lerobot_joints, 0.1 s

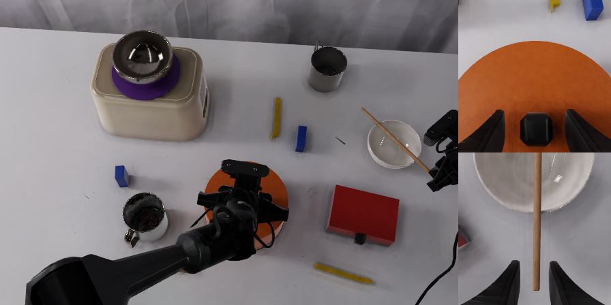R joints -26 117 -92 14 65 -67, 421 -390 100, 18 16 -97, 67 -74 0, 23. L joints -57 108 -71 44 39 -77, 336 -4 107, 59 -7 -81, -13 -99 -1, 46. Camera 5 6 981, 43 3 -90, 7 -100 0
{"right_j1.pos": -26.2, "right_j2.pos": 117.1, "right_j3.pos": -91.7, "right_j4.pos": 14.2, "right_j5.pos": 64.7, "right_j6.pos": -66.8, "right_grip.pos": 23, "left_j1.pos": -57.4, "left_j2.pos": 107.5, "left_j3.pos": -71.3, "left_j4.pos": 43.9, "left_j5.pos": 39.3, "left_j6.pos": -77.2, "left_grip.pos": 47}

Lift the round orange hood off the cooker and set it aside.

{"right_j1.pos": -26.2, "right_j2.pos": 117.1, "right_j3.pos": -91.7, "right_j4.pos": 14.2, "right_j5.pos": 64.7, "right_j6.pos": -66.8, "right_grip.pos": 24, "left_j1.pos": -57.0, "left_j2.pos": 107.8, "left_j3.pos": -70.0, "left_j4.pos": 44.8, "left_j5.pos": 37.2, "left_j6.pos": -78.5, "left_grip.pos": 46}
